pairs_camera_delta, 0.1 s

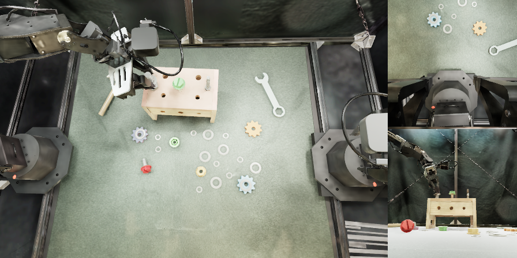R 308 41 374, -16 24 96, 2 -97 24, 58. L -112 -131 526, 51 14 85, -13 -96 24, 30. Camera 645, -5 -25 -97

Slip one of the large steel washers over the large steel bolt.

R: rotation rx=+0.0 ry=-0.1 rz=+0.0 | L: position x=+0 y=+0 z=+0 rotation rx=+0.1 ry=+0.1 rz=+0.0 grip=-8
